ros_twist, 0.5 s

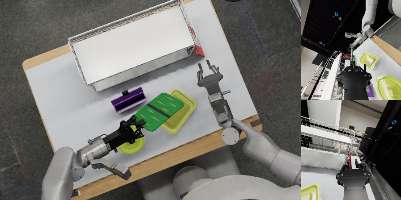R 410 -173 148, 100 -5 -2, -4 -96 29, 23. L 306 105 228, 14 -98 -17, -70 2 -72, 4. Camera 285 88 1378, 7 -3 -100, -38 -92 0

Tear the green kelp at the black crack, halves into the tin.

right_twist: {linear: {x: -0.010, y: 0.008, z: 0.009}, angular: {x: 0.05, y: 0.00, z: 0.13}}
right_gripper: {position: 0.024}
left_twist: {linear: {x: 0.004, y: -0.008, z: 0.010}, angular: {x: 0.04, y: 0.13, z: -0.03}}
left_gripper: {position: 0.000}
